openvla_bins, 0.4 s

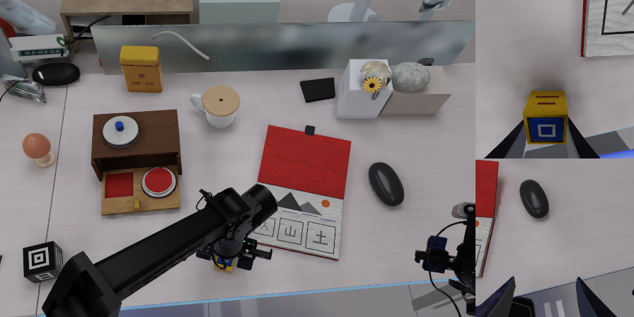R 382 159 743, 4 -17 98, 99 16 -2, 59. L -26 205 836, -7 50 87, 97 24 -6, 38. Camera 865, 7 -50 -86

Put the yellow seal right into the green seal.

128 128 128 128 128 128 173 127 120 113 128 128 128 0
